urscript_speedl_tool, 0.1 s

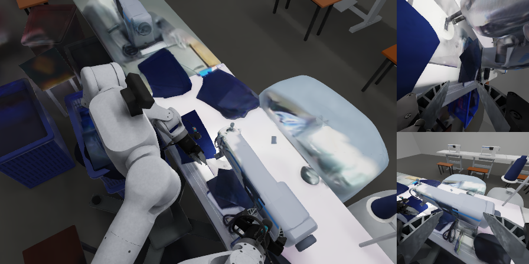R 206 833 200, 50 59 64, 79 0 -61, 82. L 17 1113 510, 60 59 -54, 42 -81 -41, 51. Camera 1180, 0 85 52, 100 0 0

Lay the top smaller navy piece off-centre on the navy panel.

speedl(in_tool([0.000, 0.000, 0.000, 0.00, 0.00, 0.00]), a=5) # right
rq_move(2) # right
speedl(in_tool([0.000, 0.009, -0.001, 0.00, 0.00, 0.03]), a=5) # left
rq_move(93) # left
